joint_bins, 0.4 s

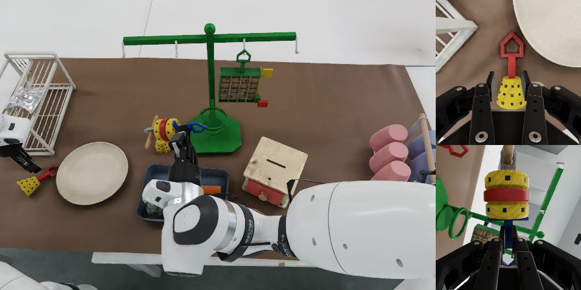R joints 59 7 13 -128 -106 107 29, 401 99 245, 100 9 -5, 2 29 96, 12. L joints -29 -27 48 -149 25 128 45, 373 580 79, 0 0 -100, -64 -76 0, 38. Camera -14 -2 856, 52 2 -85, 3 -100 0

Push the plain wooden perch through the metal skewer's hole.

122 127 124 139 130 144 58 0 129 128 127 129 127 128 128 111
